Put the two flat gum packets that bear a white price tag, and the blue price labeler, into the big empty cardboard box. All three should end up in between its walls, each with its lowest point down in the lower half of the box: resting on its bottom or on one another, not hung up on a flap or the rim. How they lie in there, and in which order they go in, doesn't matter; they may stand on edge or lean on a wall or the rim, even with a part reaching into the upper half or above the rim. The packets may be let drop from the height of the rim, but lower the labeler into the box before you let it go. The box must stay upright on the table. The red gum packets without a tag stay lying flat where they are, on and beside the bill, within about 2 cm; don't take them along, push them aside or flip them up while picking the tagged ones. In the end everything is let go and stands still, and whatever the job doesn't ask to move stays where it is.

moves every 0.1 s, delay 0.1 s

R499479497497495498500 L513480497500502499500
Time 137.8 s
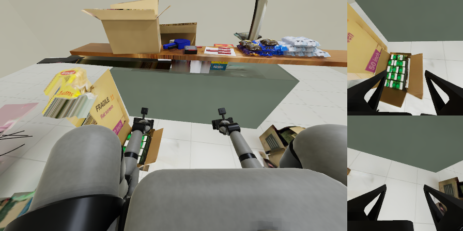C546 R585657382514565575597477502089e577603265 L444657382487566574598519500089e453605265

R498459494493491497500 L527462493501504498500
R500446494493489496500 L534451494502505497500
R500448493492489496500 L531455491501504497500
R499449492491488496500 L530458489500504497500
R499448493491488495500 L532457490500505497500e510503499
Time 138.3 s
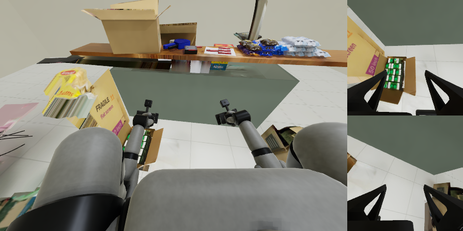C546 R584632378505575566593473523089e590594267 L459633379497565576599515492089e454606263

R501447494491488495500 L531454492501505498500e512502503
R500447494491487496500 L533454492501504497500
R501446493491488495500 L534453492501505496500
R501445493492488494500 L531450494502504497500
R500445493492488495500 L532449495502504497500
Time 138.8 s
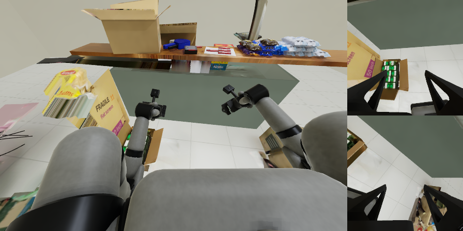C546 R583609375498584555585472545089e604574273 L473613375504564577598511485089e457605266

R502445493491488495500 L534450494501505496500
R503444493491489495500 L533449494502505497500
R504443493492489494500 L533448494502505497500
R505443494492489494500 L534449493502505496500
R504441495493489495500e499416497 L528449495505505497500
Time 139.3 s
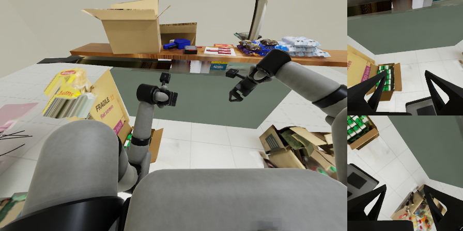C546 R581584369494593536568477570089e612540277 L491587372516560578597506476089e463599276

R505458498497495497500e499439497 L518468495499502499500
R504451499497495497500 L520465495501503498500
R500471496496495498500 L512474496497500500500
R500460496495493498500 L520467494500503498500
R501468499497495499500 L512475495498501499500
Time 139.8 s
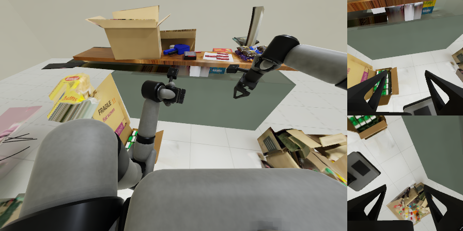C546 R584578368495596529559480578089e614526278 L503583370521558578596504471089e469598278

R502459497496494497500 L519466495500503498500
R501470497497496498500 L511474496498501500500
R499460496495494498500 L519466494498502499500
R499449495493491497500 L524457494502503498500
R499459498496494498500 L520466494499502499500
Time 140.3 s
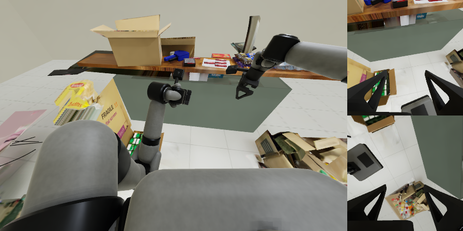C546 R584576365497598517549487586089e610520277 L511581368527557578594502466089e471598277

R497455499497493498500 L518464496500502498500
R497473497496495499500 L511475497498501500500
R498464495495494498500 L520466494498502499500
R497451494494491497500 L524457494502503498500
R498461497496494498500 L520465494499503499500
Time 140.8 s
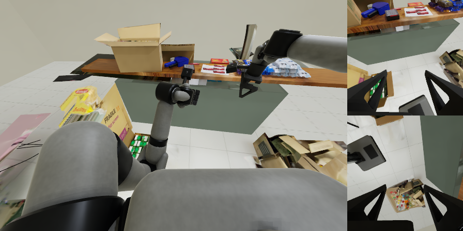C546 R590574364499600509538492592089e616518278 L527580366532555577592499462089e484600278

R498479501 L504483499
R498494500 L498495501497498501500
R499502499 L498500500
R499503499 Le501500500
R498501499
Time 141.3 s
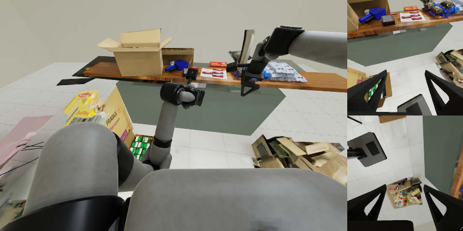C546 R583574363500600510537491592089e608518276 L522583364533556576592499461089e478601277

R498502499 Le500503502
Le500503502
Le499503502
Le499503502
Le499503502
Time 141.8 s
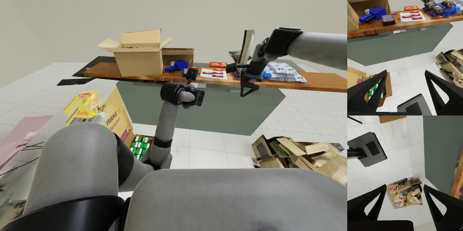C546 R583575363500600510537491592089e608518277 L522584364533557575592499461089e478601278

Le499503502
B505500500
B510500500
B515499500
B518499500
B519499500
B519499500
B519498500
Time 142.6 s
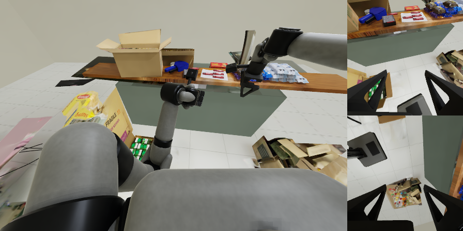C546 R585577367500600510537491592089e610520280 L524585368533557575592499461089e481603280

B519498500
B519498500
B519498500
B519498500
B519498500
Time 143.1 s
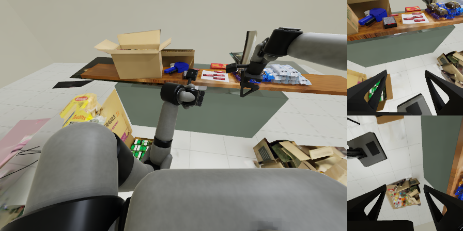C546 R585573366500600510537491593089e611516279 L524582367532557576592499461089e481599279

B519498500
B519498500
B519498500
B519498500
B519498500
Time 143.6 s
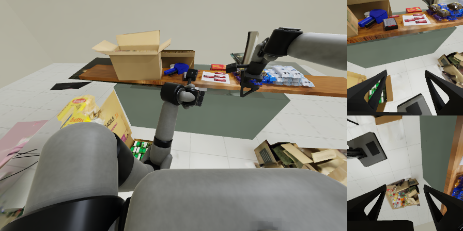C546 R584575367500600510536491593089e610518280 L523584367532557576592499462089e480601279

B519498500
B519498500
B519498500
B519498500
B519498500
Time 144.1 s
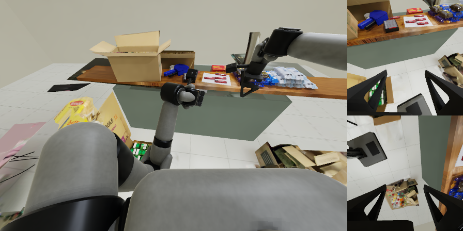C546 R584574365500600510537491593089e610517278 L523583366532557576592499462089e480600278

B519498500
B519498500
B519498500
B519498500
B519498500
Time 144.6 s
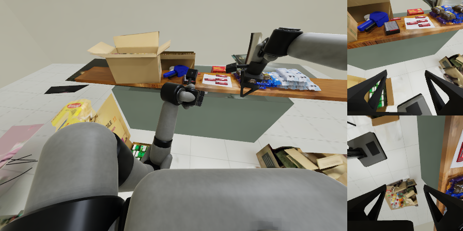C546 R583574366500600510537491593089e608517280 L522583367532557576592499462089e479600279

B519498500
B519498500
B519498500
B519498500
B519498500
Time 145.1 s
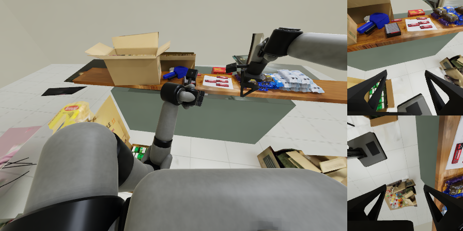C546 R583580363500600510538491592089e607523276 L522588365533557575592499461089e478606277

B519498500
B519498500
B519498500
B519498500
B519498500
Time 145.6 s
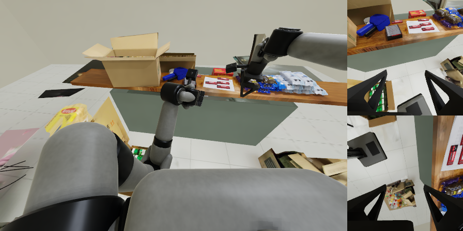C546 R582576366500600510537491593089e608519280 L521585367532557576592499462089e478602279

B519497500
B519497500
B519498500
B519498500
B518498500
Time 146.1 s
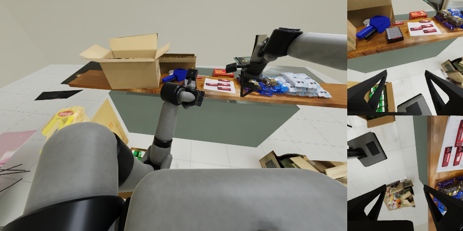C546 R584575367500600510535491593089e611518280 L523584366531557576593499463089e482601278

B518498500
B518498500
B519498500
B519498500
B519498500
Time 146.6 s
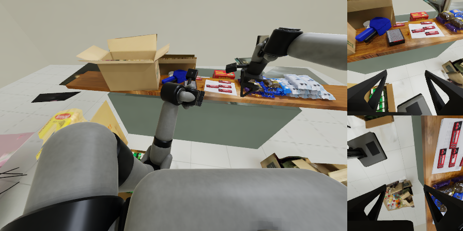C546 R583576368500600510538491592089e607519281 L521585369533557575592499461089e478602282

B519498500
B519498500
B519498500
B519498500
B519498500
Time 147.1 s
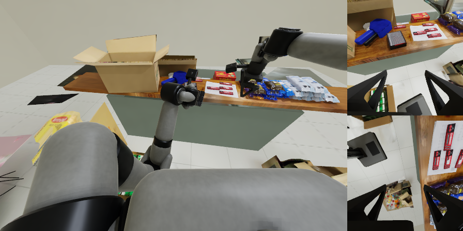C546 R581573365500600510536491593089e607515279 L520581366532557576593499462089e478598277

B519498500
B519498500
B519498500
B519498500
B519498500
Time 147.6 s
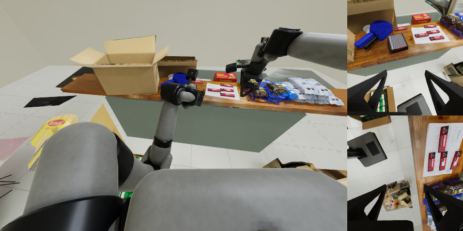C546 R580577363500600510538491592089e605520276 L519586365533557575592499461089e475603277

B519498500
B519498500
B519498500
B519498500
B519498500
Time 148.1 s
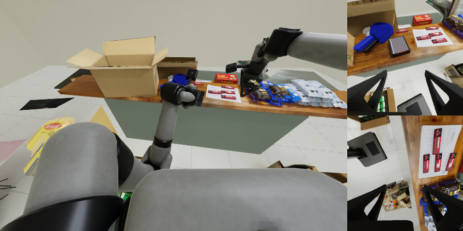C546 R582576366500600510537491593089e608518279 L521584366532557576592499462089e478601278

B519498500
B519498500
B519498500
B519498500
B519498500
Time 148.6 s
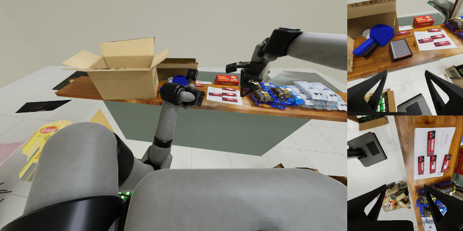C546 R583577367500600510538491592089e607519280 L522585368533557575592499460089e478602281

B519498500
B519498500
B519498500
B519498500
B519498500
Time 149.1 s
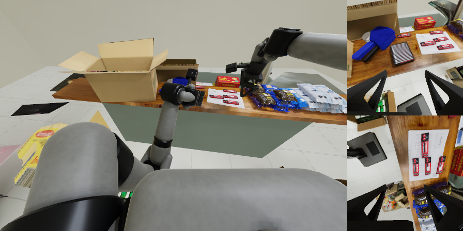C546 R583575366500600510536491593089e609517279 L522583366532557576593499462089e480600278

B519498500
B519497500
B519497500
B519498500
B519498500
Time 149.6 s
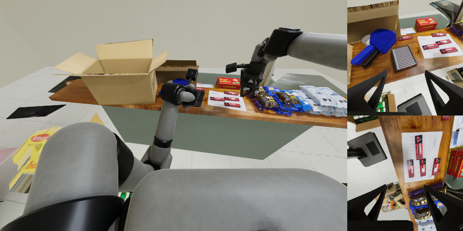C546 R583576365500600510537491593089e608519278 L522585365532557576592499462089e479602278

B519498500
B519498500
B519498500
B519498500
B519498500
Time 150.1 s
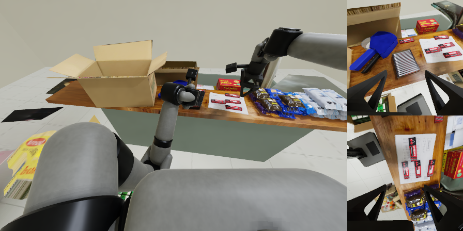C546 R583576365500600510536491593089e609519278 L522585365532557576592499462089e480602277

B519498500
B519498500
B519498500
B519498500
B519498500
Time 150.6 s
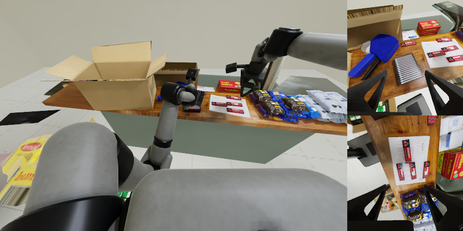C546 R582576364500600510536491593089e608519277 L521585365532557576592499462089e479602277

B519498500
B519498500
B519498500
B519498500
B519498500
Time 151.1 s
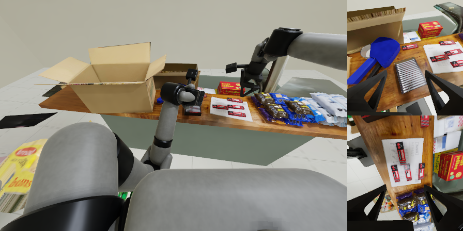C546 R585576366500600510536491593089e611519279 L524585366532557576593499462089e481602278

B519498500
B519498500
B519498500
B519498500
B519498500
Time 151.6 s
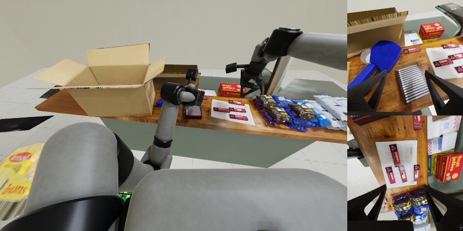C547 R580575364500600510537491593089e606518277 L519584365532557576592499462089e476601277

B519498501
B514498500
B509498500
hold
hold
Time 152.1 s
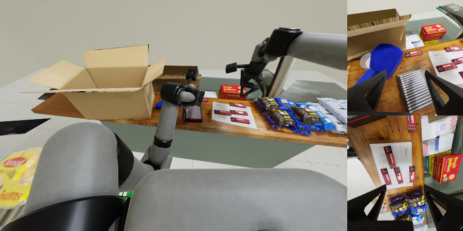C546 R582575364500600510537491593089e607518277 L521584365532557576592499462089e478601277

hold
hold
L486503507501494501460
L473506513501488501460
L475507512500489501460
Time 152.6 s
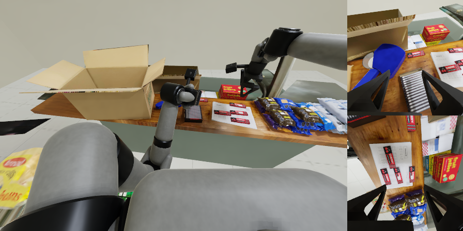C546 R582575364500600510537491593089e607518277 L515585367525557579595500469054e479602276

L477507511501490500460
L472507514502487500469
L475508511500489501485e511501494
L478507510500490501500
L474506513501488500505
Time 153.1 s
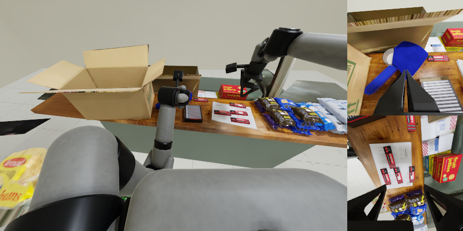C546 R582575364500600510537491593089e607518277 L503588373509555583599502488002e482603274

L478507511500489500505
L477507510500489501500
L477505511501489501500
L476506511501489501500e519497498
L488504506500494500500e519497496
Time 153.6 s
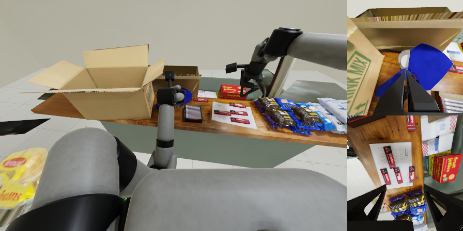C546 R582575364500600510537491593089e607518277 L489592379489554583599505510003e486603273

L494503504500496498500
L493501505501496499500
L490502506501496500500
L489503504500495501500
L492502503500496501500e516495499
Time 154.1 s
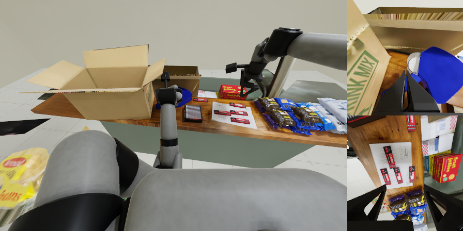C546 R582575364500600510537491593089e607518277 L484593382482554583598505518003e492601273

L494501503500497500500e519494498
L497501503500498499500
L498500504501498499500
L496501504
L496501502
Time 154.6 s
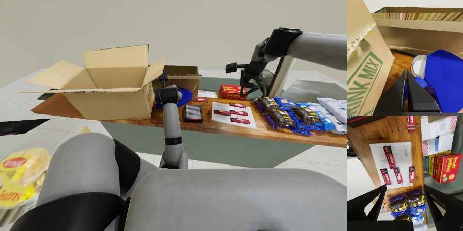C546 R582575364500600510537491593089e607518277 L482594383480553582598504522003e497600273

Le506497499
Le507497499
L503500500
L504500500
L503499500
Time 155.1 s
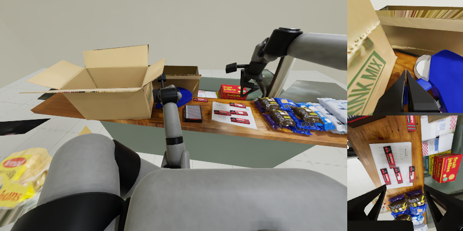C546 R582575364500600510537491593089e607518277 L480595383478553582597504523003e498600273

L502499500
hold
hold
hold
hold
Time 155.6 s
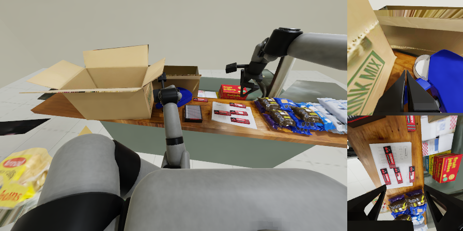C546 R582575364500600510537491593089e607518277 L481595383479553582597504523003e499599274

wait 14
L497507506497498500500
L494516512494496499500
L492519515493495499500
L492515515494495499500
L499510503495499499500
L504506490497501499500
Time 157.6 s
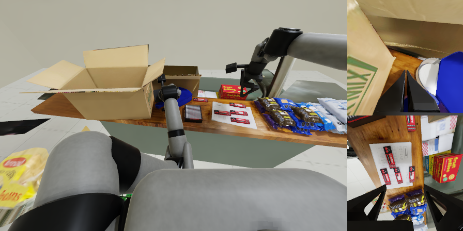C546 R582575364500600510537491593089e607518277 L479601390476560576596504527003e501596277

L506506482498502500500
L506507481498503500500
L505507482497503500500
L505508482497502500500
L507507482498502500500e502506485
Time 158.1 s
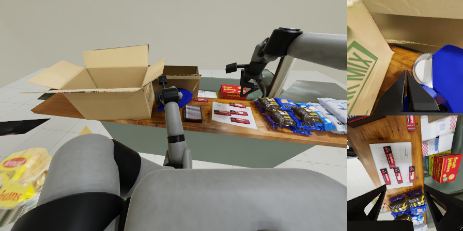C546 R582575364500600510537491593089e607518277 L483600382480560578597504523003e499599273

L506508481497503500500
L503496487500506501500
L501482493504509503500
L505479494505513504509
L512479494505517504509
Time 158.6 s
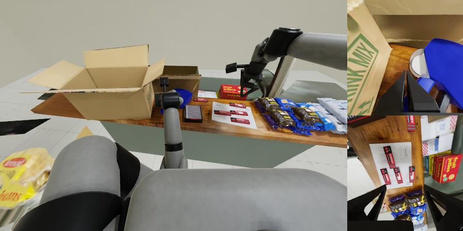C546 R582575364500600510537491593089e607518277 L485596377488556582599506510006e492603268

L516491491503519504516
L517498490501519504512
L517501490500518504518
L514499492500515504513
L511498493500512503507
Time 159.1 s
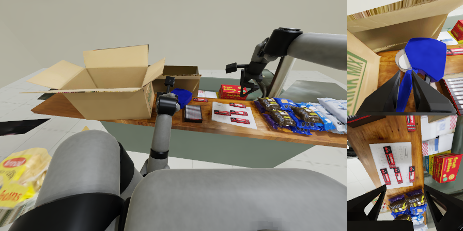C546 R582575364500600510537491593089e607518277 L494595373511554584597512479032e476606266

L506498496500507501500e492499498
L505498496500506501513e495500497
L506498496501506501513
L507497496501507501507
L505499496500506502500
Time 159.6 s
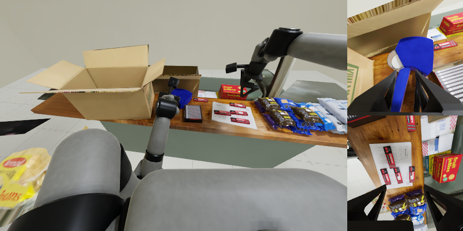C546 R582575364500600510537491593089e607518277 L497595370521554582593515467044e470606265

L506499496500507502500
L507497497501506501500
L504496499501503500500
L502497499
L501497499
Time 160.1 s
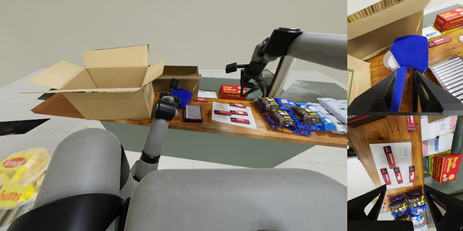C546 R582575364500600510537491593089e607518277 L499595369525554580590516461044e467606265

L501497500
L501498500
L501498500
L500498500
L500498500
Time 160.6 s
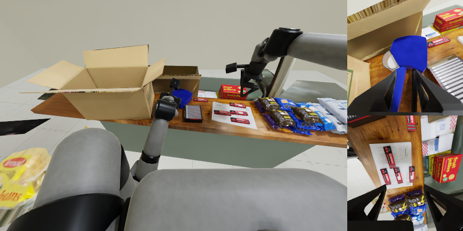C546 R582575364500600510537491593089e607518277 L499595369526554580590516460044e465606265

L500498500
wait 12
L492501500500507501500
L485503501500513502500
L484504501500507503500
L495508499498505502500
L499511500498505501500
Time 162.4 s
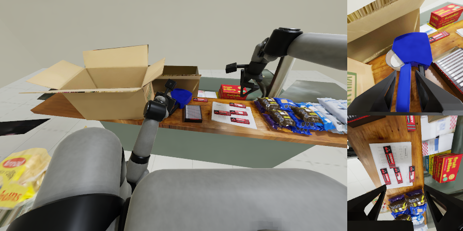C546 R582575364500600510537491593089e607518277 L496596369536554576583518448044e458605264

L495513501498503502500
L496513501497501502500
L499513500497501501500
L499511501
L498511501498500501500
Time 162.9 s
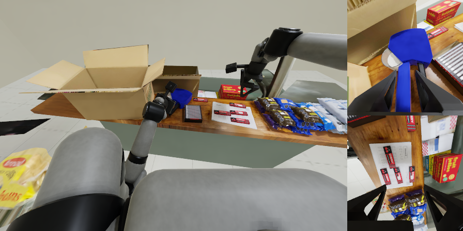C546 R582575364500600510537491593089e607518277 L495600370537556574582519445044e456605263

L498512501497500501500
L498510501
L499506500498500500460
L499504500499500500460
L500504499498500500469
